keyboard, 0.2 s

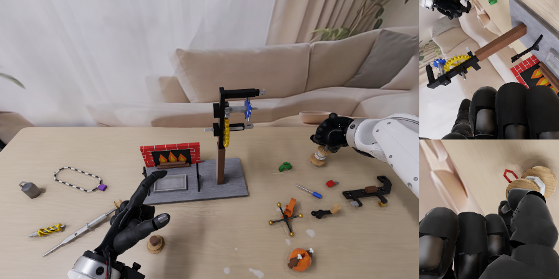R 376 530 480, 11 99 6, 31 2 -95, 4, tips 0 -144 195, 14 -152 193, -4 -123 119, -5 -129 104, 21 -117 97. L -82 428 219, 95 -17 26, -22 20 95, 94, tips -69 97 197, -43 217 202, -4 127 108, 4 136 94, 15 128 80. Camera 622, -1 72 70, 100 1 0

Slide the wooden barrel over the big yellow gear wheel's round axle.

R> r15 s1 x4
